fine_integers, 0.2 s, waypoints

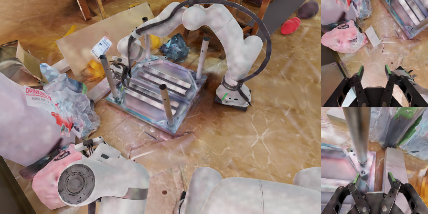R 694 -107 39, 11 79 -60, 98 0 18, 86. L 338 419 338, 21 -20 -96, -67 -74 0, 68. Camera 100 490 1024, 22 -50 -84, -92 -40 0
69392,-10657,3852,-16405,-17953,-9986,8560,33840,41906,33829,28006,-10831,4154,6847

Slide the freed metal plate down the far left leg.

68700,-11341,5406,-16563,-17895,-9977,8560,33829,41906,33826,28007,-10834,4147,6926
